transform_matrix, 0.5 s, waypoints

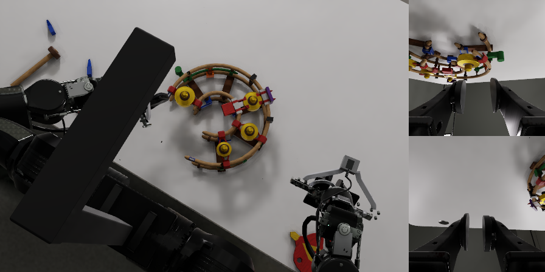R 277 -271 201, 58 5 -81, -11 99 -1, 19. L 269 160 126, 63 -44 -64, 54 84 -5, 37. Camera 38 -107 1193, 18 11 -98, 53 -85 0
right matrix: -0.809 -0.107 0.578 0.277 -0.093 0.994 0.054 -0.271 -0.580 -0.010 -0.814 0.201; gripper: 0.019
left matrix: -0.559 0.539 0.630 0.269 0.316 0.841 -0.439 0.160 -0.767 -0.046 -0.641 0.126; gripper: 0.037

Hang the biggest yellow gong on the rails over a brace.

right matrix: -0.809 -0.107 0.578 0.277 -0.093 0.994 0.054 -0.271 -0.580 -0.010 -0.815 0.201; gripper: 0.018
left matrix: -0.770 0.205 0.604 0.160 0.150 0.979 -0.140 0.348 -0.620 -0.017 -0.784 0.102; gripper: 0.038
